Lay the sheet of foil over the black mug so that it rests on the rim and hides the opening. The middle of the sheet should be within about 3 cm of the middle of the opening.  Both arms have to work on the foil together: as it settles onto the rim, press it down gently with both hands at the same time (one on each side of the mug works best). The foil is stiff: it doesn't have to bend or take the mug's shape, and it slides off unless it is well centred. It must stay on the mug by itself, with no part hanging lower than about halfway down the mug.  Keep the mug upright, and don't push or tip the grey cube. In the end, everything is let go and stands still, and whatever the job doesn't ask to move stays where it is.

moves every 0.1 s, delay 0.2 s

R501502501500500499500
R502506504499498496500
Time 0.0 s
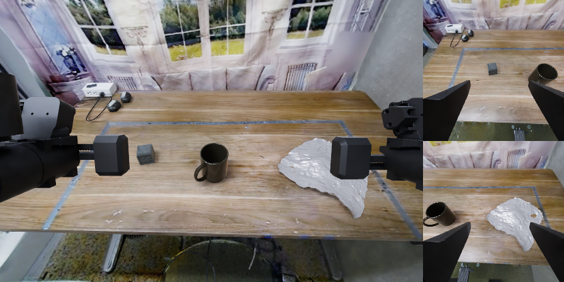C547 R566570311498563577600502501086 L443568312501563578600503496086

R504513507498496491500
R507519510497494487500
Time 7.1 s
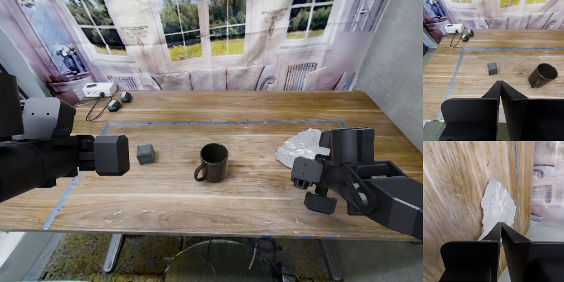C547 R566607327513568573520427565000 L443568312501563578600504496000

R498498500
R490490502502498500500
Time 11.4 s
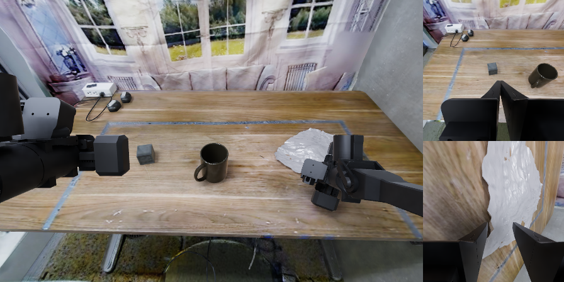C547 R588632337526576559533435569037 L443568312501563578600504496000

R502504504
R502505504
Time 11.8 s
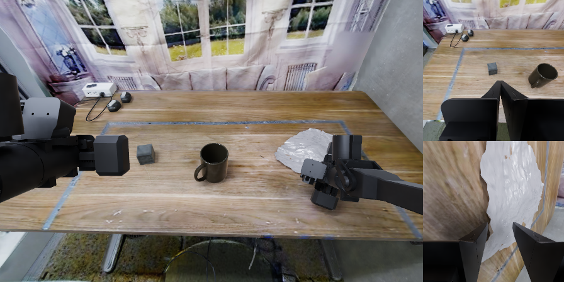C547 R588633338526576559533435569037 L443568312501563578600504496000

R501503502
R501503503
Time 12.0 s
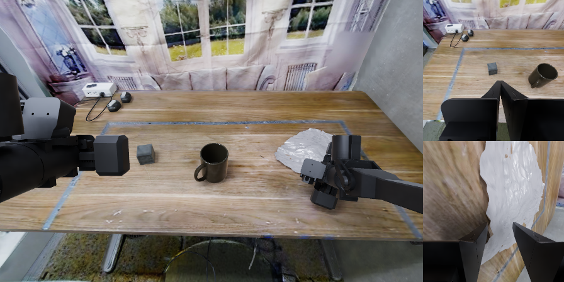C547 R589634339526576559533435569037 L443568312501563578600504496000

R501504503
R501503503
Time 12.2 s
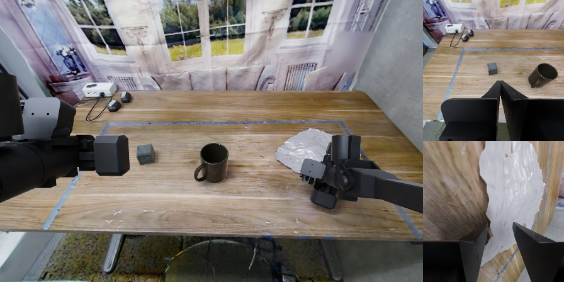C547 R589635339526576559533435569037 L443568312501563578600504496000

R502504502
R501503502
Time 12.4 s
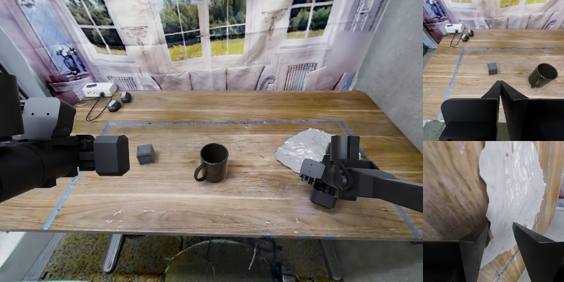C547 R589636340526576559533435569037 L443568312501563578600504496000

R500502500500500499492
R499502499500500499492
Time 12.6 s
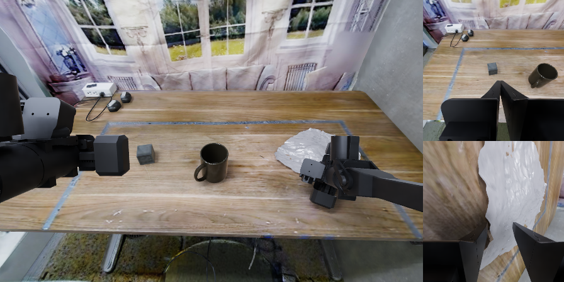C547 R590636340526576559533435569037 L443568312501563578600504496000

R499502497500500500492
R500502497500500500495
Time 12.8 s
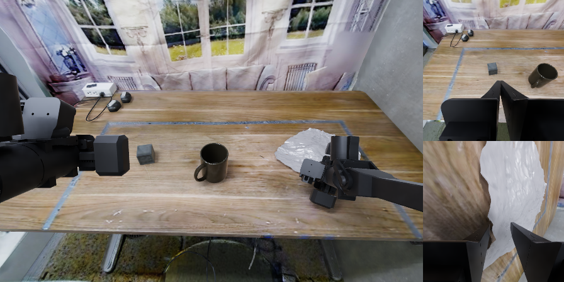C547 R589636340526576559533435569029 L443568312501563578600504496000

R499503497500500500493
R499503498500500500495
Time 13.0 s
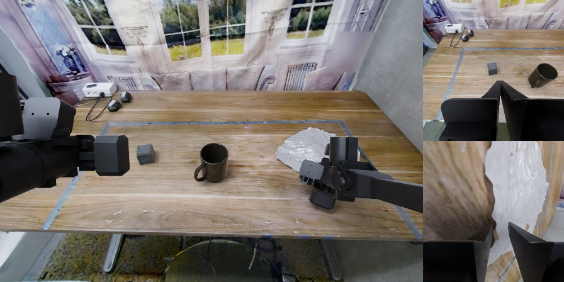C547 R589637340526576559533435569022 L443568312501563578600504496000

R499502499500500500483
R500500499500500500486
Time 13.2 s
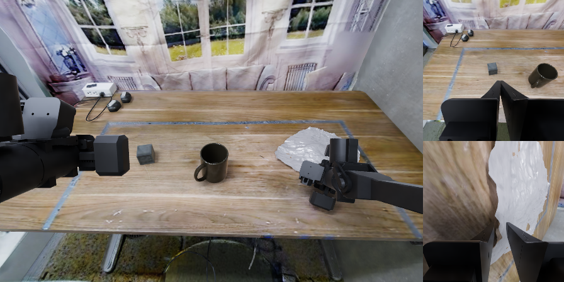C547 R589637339526576559532435569016 L443568312501563578600504496000

R500500499500500500495
hold
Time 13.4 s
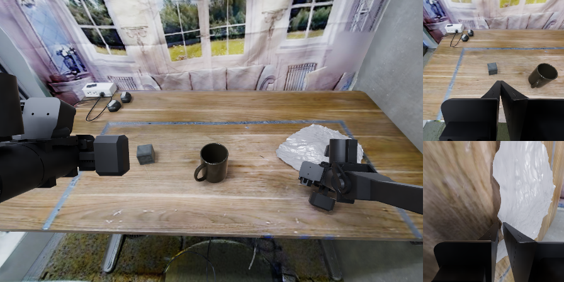C547 R589638339526576560532435569005 L443568312501563578600504496000

hold
hold
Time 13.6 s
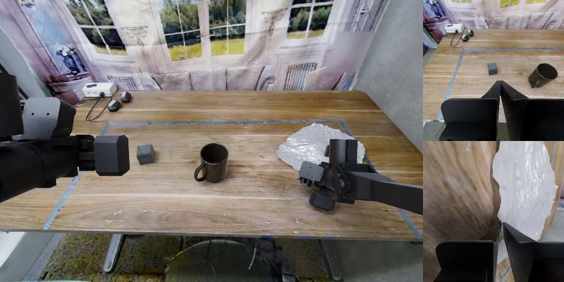C547 R589638339526576559532435569004 L443568312501563578600504496000

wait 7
R498485501
R496470501500499500497
R483459500501496500497
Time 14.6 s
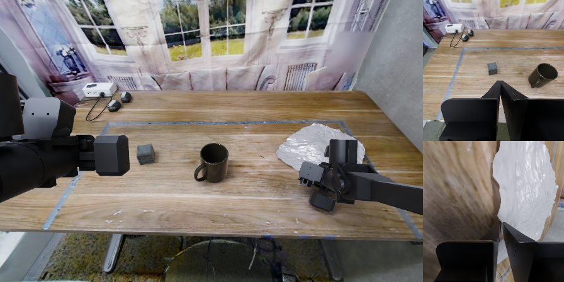C547 R589637339526576559532435569004 L443568312501563578600504496000

R471460497500493500497
R463460496500491500497
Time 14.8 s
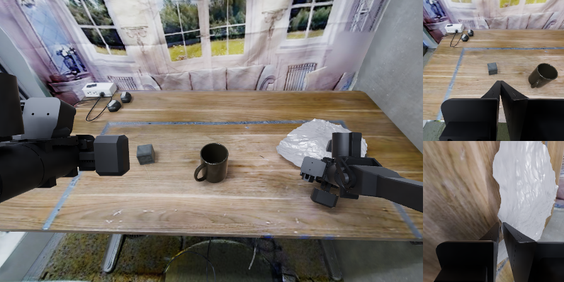C547 R587630339526576560532435569004 L443568312501563578600504496000

R463459496500491500497
R462459495500491500497
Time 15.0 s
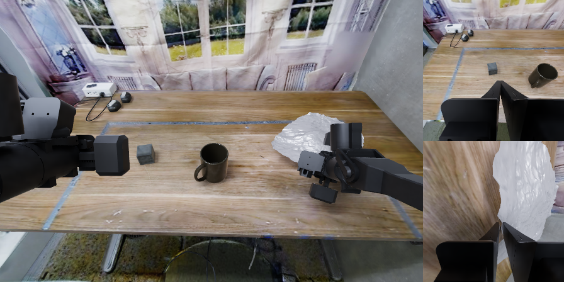C547 R581622339522576561528435571004 L443568312501563578600504496000

R462459495500491500497
R462459495500491500497
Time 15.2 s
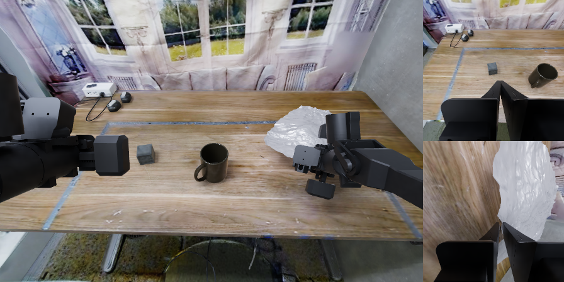C547 R576616338520576562525435572004 L443568312501563578600504496000

R462459495500491500497
R478475497500494501497
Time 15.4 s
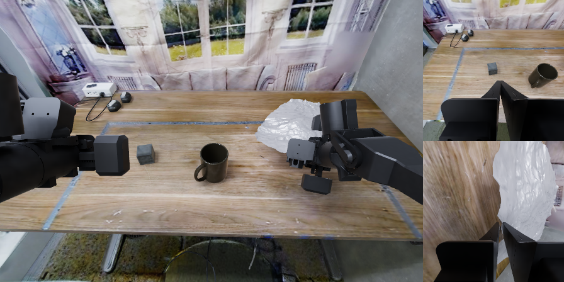C547 R566606337514576563519435574004 L443568312501563578600504496000

R493492499
hold
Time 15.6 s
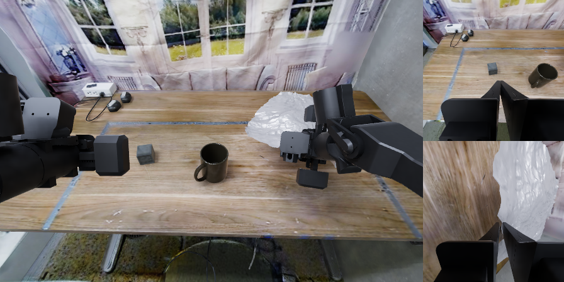C547 R560598336510576564514435575004 L443568312501563578600504496000

hold
hold
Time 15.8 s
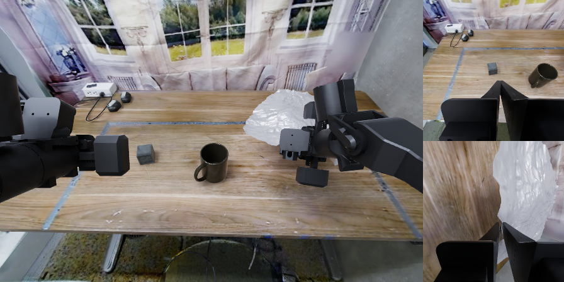C547 R559597336509576564514435575004 L443568312501563578600504496000

hold
hold
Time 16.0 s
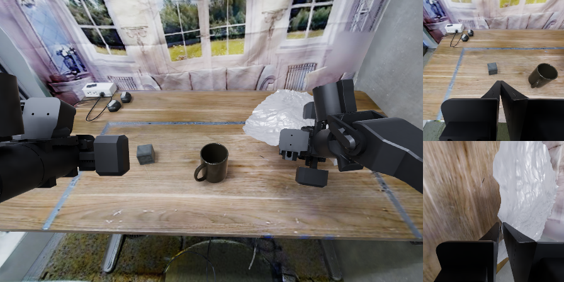C547 R559597336509576564514435575004 L443568312501563578600504496000

R496502500499497499497
R484504500496489498497
R468507499493478498497
R454509497492469498497
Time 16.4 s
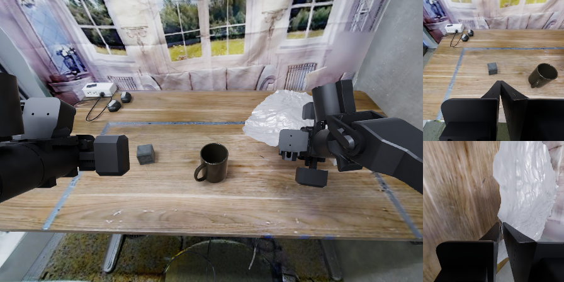C547 R558598336508577564511436576004 L443568312501563578600504496000

R445511493492462498497
R442509488493460499497
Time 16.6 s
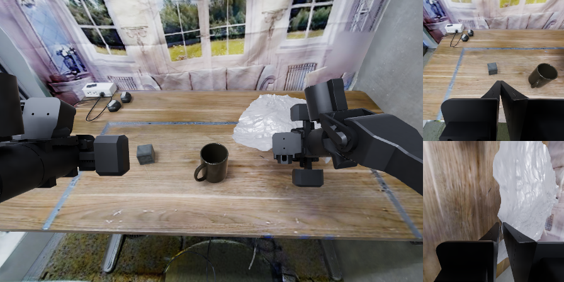C547 R551599335498580560497440580004 L443568312501563578600504496000

R444505485494461501497
R452504484496465502497
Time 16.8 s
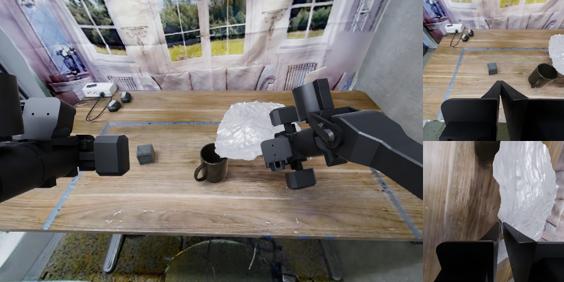C547 R543601334487583555481444580004 L443568312501563578600504496000

R462502486498472502497
R477500491499483502497
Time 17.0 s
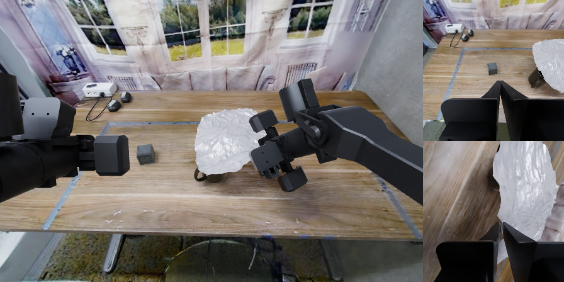C547 R530602330469585543455447572004 L443568312501563578600504496000

R490499496499493501497
hold
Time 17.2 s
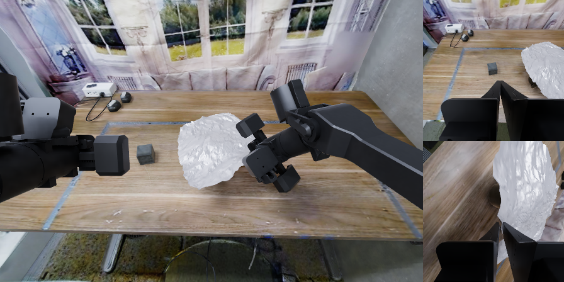C547 R525603329462585537445447565004 L443568312501563578600504496000

hold
hold
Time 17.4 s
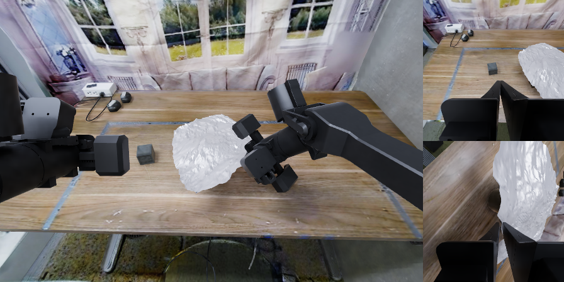C547 R522603328459585534442447562004 L443568312501563578600504496000

hold
hold
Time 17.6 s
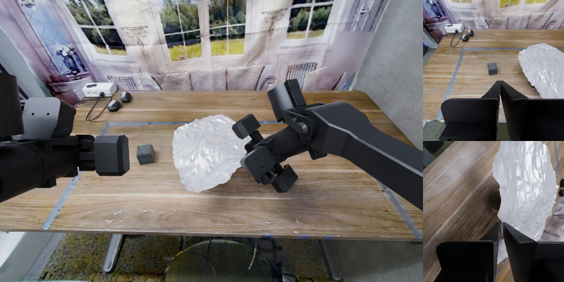C547 R522603328459585534442447562004 L443568312501563578600504496000

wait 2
L502500503500501501500
L507502510498505502500
L515503520497510503500
L523505529496515504500
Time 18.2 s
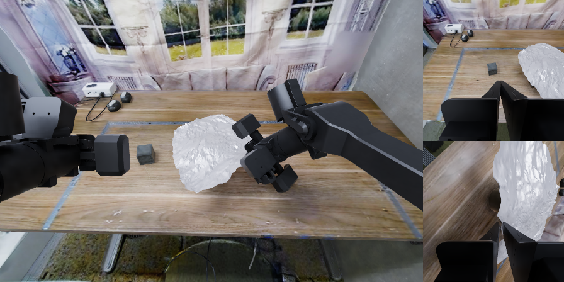C547 R522603328459585534442447562004 L444568313502563577600504495000

L530508536495519505500
L536512541495522506500
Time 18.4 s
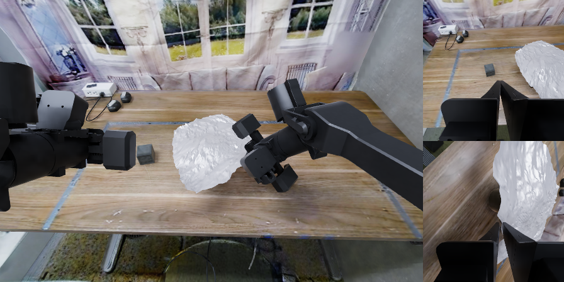C547 R522603328459585534442447562004 L447569318506565576599506487000

L542519543495524506500
L546525543496525506500
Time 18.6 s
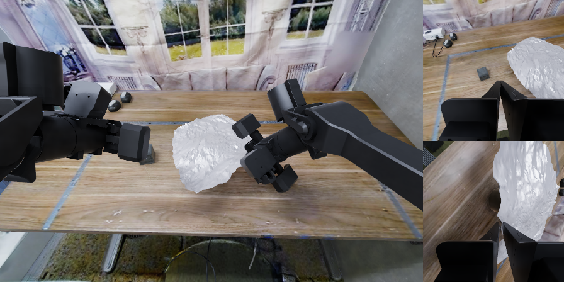C547 R522603328459585534442447562004 L453571325514568572596509473000

L547529541496526505500
L547532537497525505500
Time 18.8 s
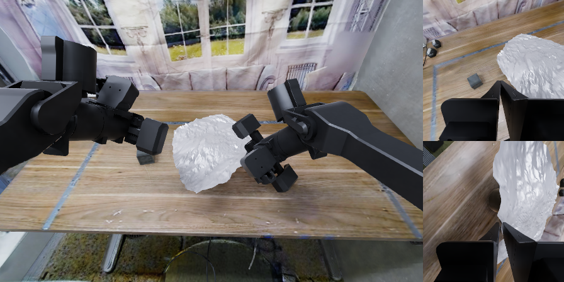C547 R522603328459585534442447562004 L462575334523572566589511456000

L546535531497523504500
L542534525498521503500
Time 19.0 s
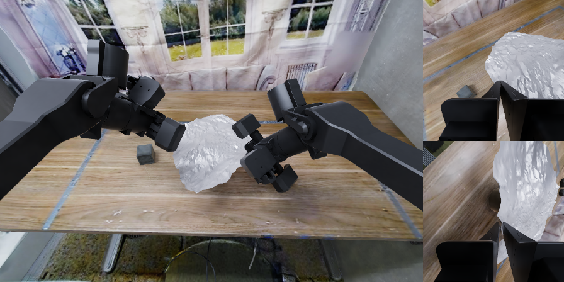C547 R522603328459585534442447562004 L471581343532574559580512441000

L535530519498518502500
L526523513499513501500
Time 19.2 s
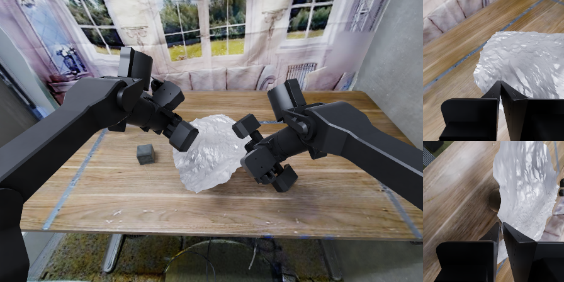C547 R522603328459585534442447562004 L480589349539576552569513429000

L515514507500508500500
L507506503500503500500
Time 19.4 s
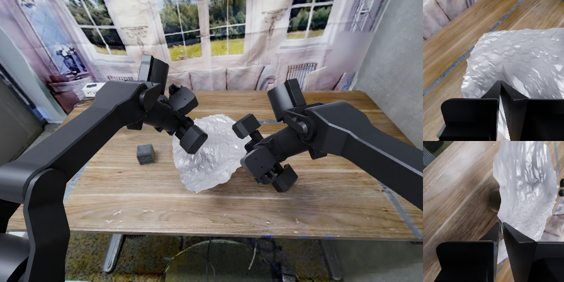C547 R522603328459585534442447562004 L485594352543577547562512422000

hold
hold
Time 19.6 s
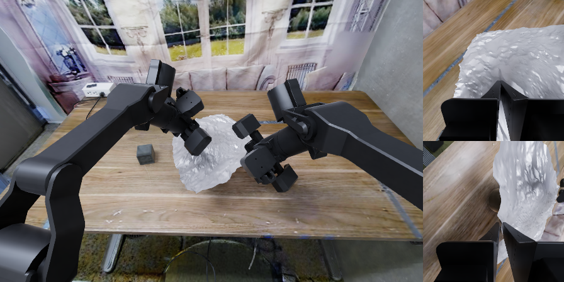C547 R522603328459585534442447562004 L489597353546577543556512418000

hold
hold
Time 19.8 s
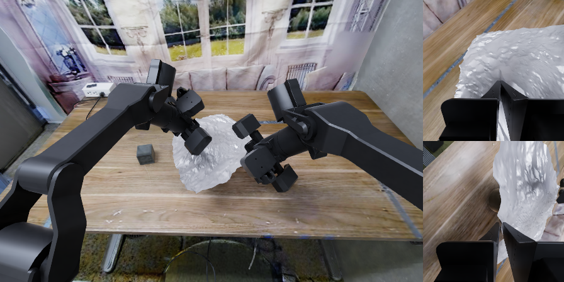C547 R522603328459585534442447562004 L489597354546577543556512418000

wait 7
R499504499 L501506500
R499507499 L502510500
R498506500 L503513500
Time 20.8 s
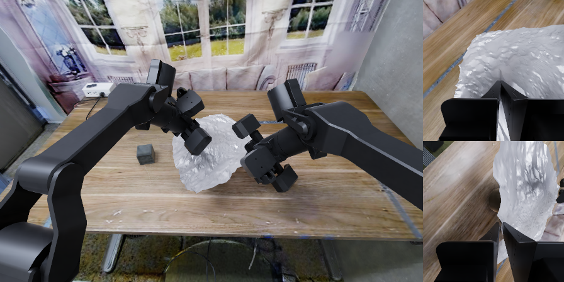C547 R522603328459585534442447562004 L489598354546577543556512418000

R498505500 L503509500
R498505500 L503509499
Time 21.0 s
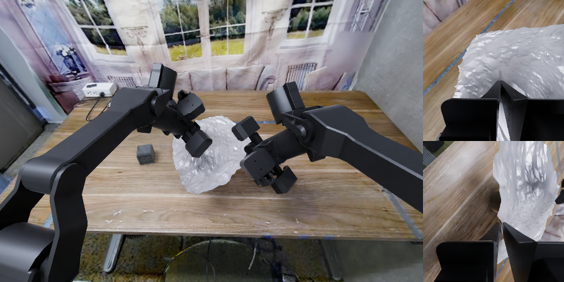C547 R522604327459585533442448563004 L489599353546577543556512418000

R499504500 L502508500
R499504500 L502507500
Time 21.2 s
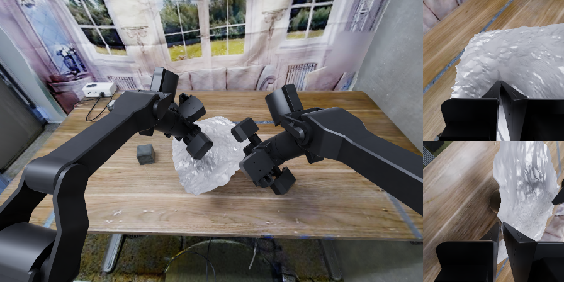C547 R522606327459585534442447562004 L490602353546577543556512418000

R500503500 L501505500
R499503500 L502505499
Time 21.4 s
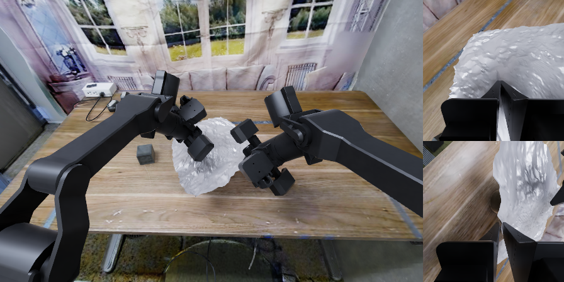C547 R522606327459585534442447562004 L490603353546577543556512418000

R499502500 L501505500
R499503499 L501505500
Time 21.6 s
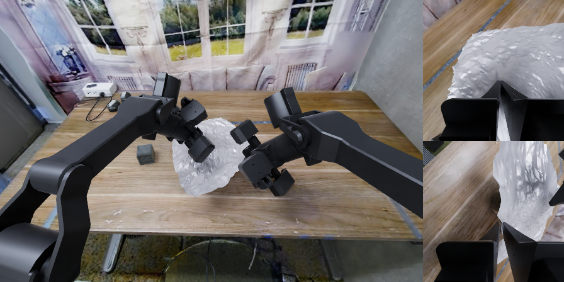C547 R522607327459585534442447562004 L490604353546577543556512418000

R499503499 L501505500
R499502500 L501505500
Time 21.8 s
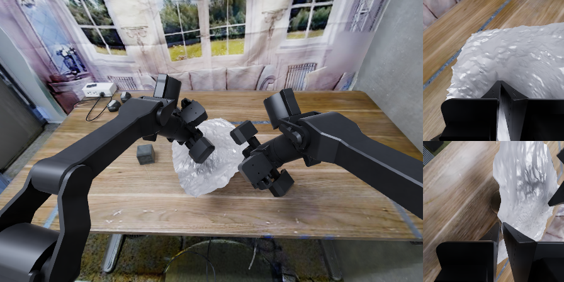C547 R522608327459585534442447562004 L491605353546577543556512418000

L501503500
R500501500 L500504499
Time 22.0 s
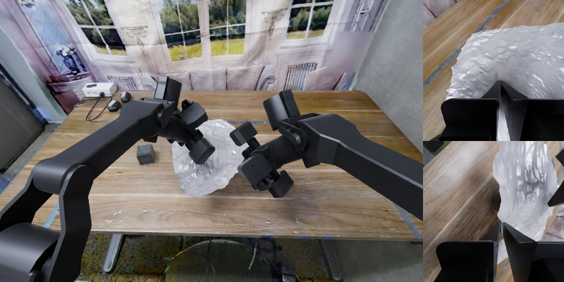C547 R521608327459585534442447562004 L491606353546577543556512418000

R500503500 L500504500
R500503500 L500504500
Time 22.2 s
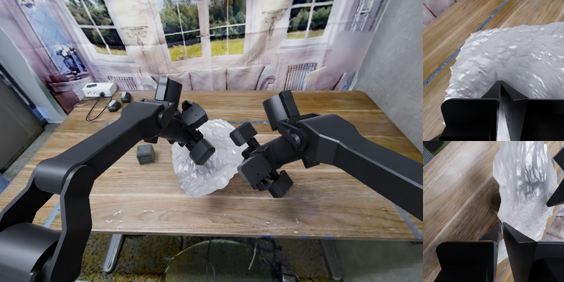C547 R521608327459585534442447562004 L491607353546577543556512418000

R500502500 L500504500
R500503500 L500505500
